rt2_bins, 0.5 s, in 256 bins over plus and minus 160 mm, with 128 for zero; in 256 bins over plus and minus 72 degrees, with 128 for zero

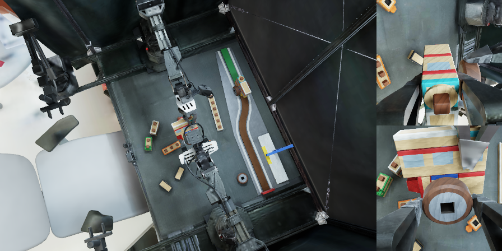R -31 -53 260, -3 70 -71, 100 1 -3, 51. L -9 7 254, 3 -71 -70, 3 -70 71, 31. Camera -107 -197 1349, 8 18 -98, 93 -37 1

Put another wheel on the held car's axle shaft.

0 128 130 126 128 128 128 213 128 128 128 128 128 128 255
